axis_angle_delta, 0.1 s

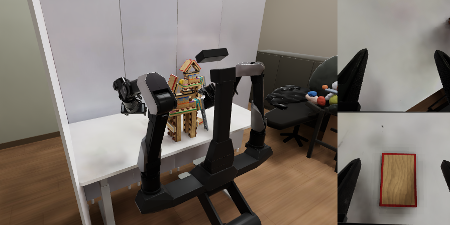R 330 -158 90, 77 22 -59, 27 -96 -1, 94. L 243 287 189, 60 -36 -71, -52 -86 0, 82. Camera -638 602 613, 79 -45 -41, -49 -87 0

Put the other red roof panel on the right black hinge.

right position: -0.2 -0.1 -2.6; rotation: -0.55 0.83 0.01 0.7; gripper: 9.6
left position: 0.0 0.0 0.0; gripper: 8.3
